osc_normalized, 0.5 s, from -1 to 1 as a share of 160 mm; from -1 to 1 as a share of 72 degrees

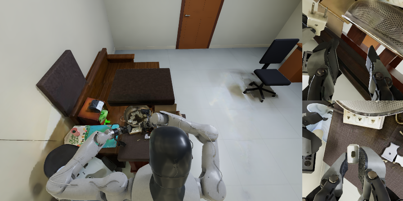R 435 141 142, 22 58 -78, 29 -80 -52, 15. L 441 244 126, 54 -74 -40, 47 66 -59, 37. Camera -107 54 1078, 66 1 -75, -1 -100 -2

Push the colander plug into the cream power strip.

[-0.087, 0.105, -0.103, -0.120, -0.225, -0.103, 1.00, 0.188, 0.207, -0.082, 0.063, 0.200, 0.082, 0.39]
